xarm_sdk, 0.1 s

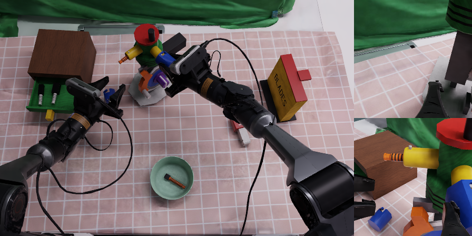R 440 15 211, 63 70 -33, 75 -67 0, 35. L 411 164 142, 85 -47 -23, -47 -88 4, 44. Camera 10 -3 912, 37 -1 -93, 1 -100 1
right.set_servo_cartesian([440.3, 15.4, 211.4, -179.5, -70.4, 47.7])
right.set_gripper_position(297)
left.set_servo_cartesian([411.1, 164.3, 141.8, 169.4, -76.7, -17.8])
left.set_gripper_position(373)

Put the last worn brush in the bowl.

right.set_servo_cartesian([440.8, 13.5, 212.4, -179.3, -70.5, 47.4])
right.set_gripper_position(0)
left.set_servo_cartesian([405.2, 173.3, 182.5, 176.0, -75.5, -35.3])
left.set_gripper_position(322)
